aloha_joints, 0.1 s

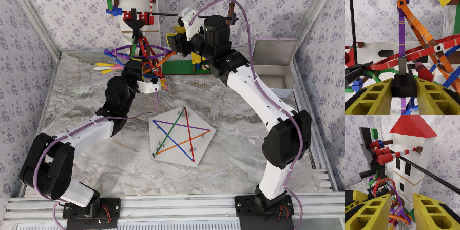R joints 27 104 100 -7 -18 -5, 477 2 369, 69 70 -19, 72 -70 3, 30. L joints -28 88 48 37 -11 90, 440 127 260, 97 -26 -5, -4 3 -100, 30. Camera -152 2 953, 49 1 -87, -1 -100 -2
[-0.483, 1.532, 0.835, 0.644, -0.195, 1.579, 0.32, 0.474, 1.819, 1.743, -0.116, -0.311, -0.088, 0.32]

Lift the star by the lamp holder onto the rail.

[-0.484, 1.530, 0.834, 0.692, -0.195, 1.581, 0.00, 0.474, 1.819, 1.743, -0.116, -0.311, -0.088, 0.32]
